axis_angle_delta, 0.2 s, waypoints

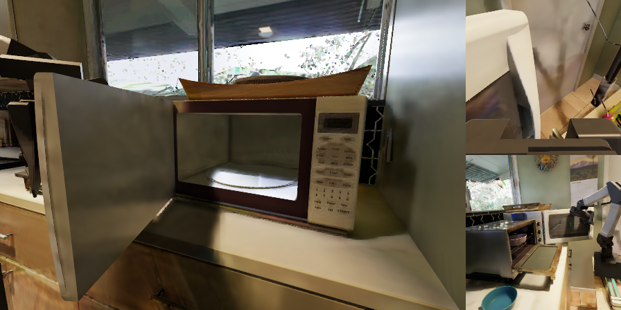R 85 -251 165, -51 -79 -34, -84 54 1, 19. Camera -43 -606 260, 86 49 -17, 50 -87 1

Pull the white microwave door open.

position: -0.3 0.2 0.0; rotation: -0.95 0.08 -0.30 0.4; gripper: 1.8
